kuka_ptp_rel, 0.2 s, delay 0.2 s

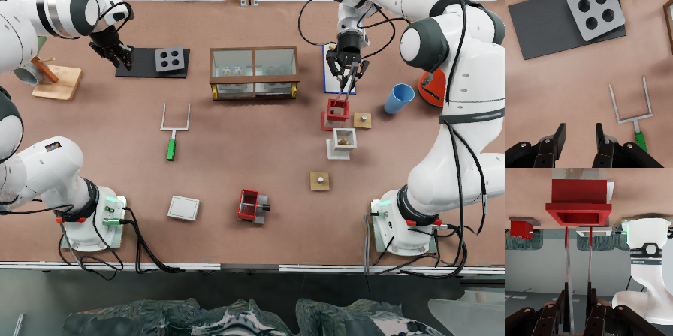R joints 9 50 4 -77 23 50 20, 381 -329 208, -98 9 -16, -9 -100 -3, 32. L joints 34 -22 -49 -141 -19 123 14, 427 415 241, 0 0 -100, -25 -97 0, 41. Camera -234 -27 1034, 36 1 -93, 1 -100 -1

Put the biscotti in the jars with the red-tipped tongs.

R: PTP_REL {A1 -1.09, A2 -0.61, A3 0.58, A4 2.18, A5 -2.59, A6 2.49, A7 -6.83}
R: GRIP(31.6)
L: GRIP(39.9)
